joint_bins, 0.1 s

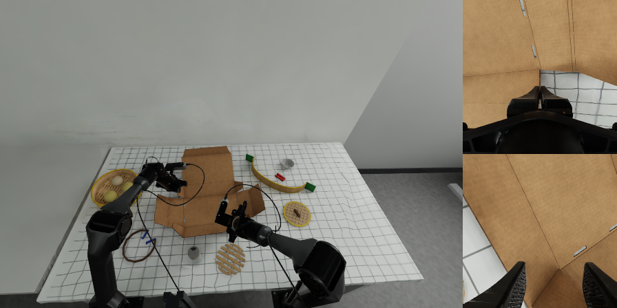R joints 43 88 -46 -32 29 -1, 287 -101 80, 50 12 -86, 83 -34 43, 43. L joints -14 118 -97 -13 58 -1, 455 154 81, 20 -24 -95, 13 97 -22, 2. Camera -94 -61 910, 68 -4 -73, -4 -100 2

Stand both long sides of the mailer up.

139 131 133 107 133 138 113 128 128 128 128 128 128 0
